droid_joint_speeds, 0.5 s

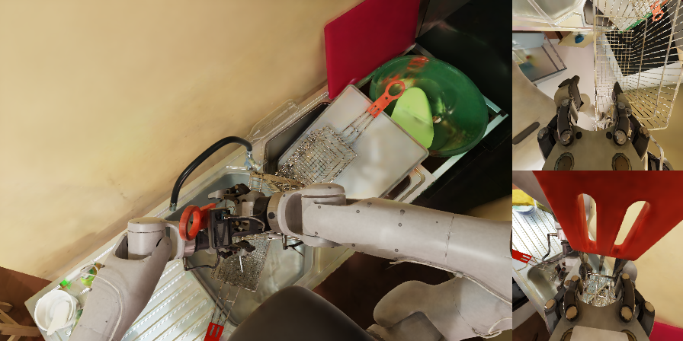R joints 106 -71 -72 -129 37 -10 3, 413 -79 545, 68 51 -52, 73 -52 44, 53. L joints -22 -72 22 -79 -126 44 -40, 362 -126 402, -39 -81 -43, 69 -57 45, 55. Camera 169 12 1305, 31 -25 -91, -63 -78 0

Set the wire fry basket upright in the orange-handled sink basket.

[0.00, 0.00, 0.00, 0.00, 0.00, 0.00, 0.00, 0.88, -0.07, -0.07, 0.13, 0.01, -0.08, -0.08, -0.06, 0.55]
